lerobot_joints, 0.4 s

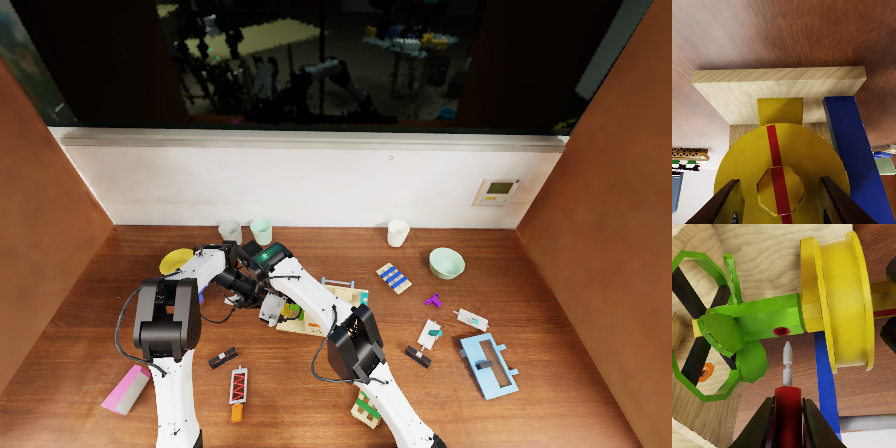R joints 46 140 139 -83 21 -114, 391 64 130, 32 -18 -93, 38 92 -4, 11. L joints -1 127 95 -64 46 -79, 392 125 76, -10 -72 -68, 99 -15 1, 35. Camera -57 -32 886, 69 -3 -73, -1 -100 3
{"right_j1.pos": 45.8, "right_j2.pos": 140.4, "right_j3.pos": 139.4, "right_j4.pos": -82.6, "right_j5.pos": 21.4, "right_j6.pos": -113.8, "right_grip.pos": 12, "left_j1.pos": -1.2, "left_j2.pos": 126.7, "left_j3.pos": 94.5, "left_j4.pos": -64.5, "left_j5.pos": 45.7, "left_j6.pos": -78.5, "left_grip.pos": 38}

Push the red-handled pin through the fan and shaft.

{"right_j1.pos": 45.8, "right_j2.pos": 141.4, "right_j3.pos": 140.0, "right_j4.pos": -83.4, "right_j5.pos": 21.3, "right_j6.pos": -113.8, "right_grip.pos": 0, "left_j1.pos": -1.2, "left_j2.pos": 126.7, "left_j3.pos": 94.5, "left_j4.pos": -64.5, "left_j5.pos": 45.7, "left_j6.pos": -78.5, "left_grip.pos": 38}
